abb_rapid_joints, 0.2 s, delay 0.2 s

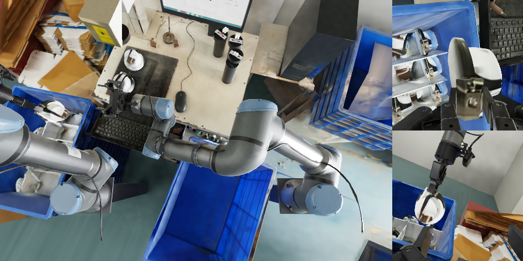R joints -18 -147 -68 26 95 -23, 398 404 229, 23 96 -16, 92 -15 37, 88. L joints -35 -101 -105 -88 81 77, 380 718 134, -11 -42 -90, -33 -84 43, 30. Camera 70 2 979, 24 0 -97, 1 -100 0
T_ROB_R: MoveAbsJ [-17.6,-147.4,-67.8,25.9,94.5,-23.4], vmax, fine, tool0;
T_ROB_R: g_MoveTo 87.6;
T_ROB_L: MoveAbsJ [-35.1,-101.1,-105.1,-87.8,81.1,77.1], vmax, fine, tool0;
T_ROB_L: g_MoveTo 30.4;

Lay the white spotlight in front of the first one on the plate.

T_ROB_L: MoveAbsJ [-41.4,-106.2,-95.0,-116.5,69.9,84.1], vmax, fine, tool0;
T_ROB_L: g_MoveTo 0.5;
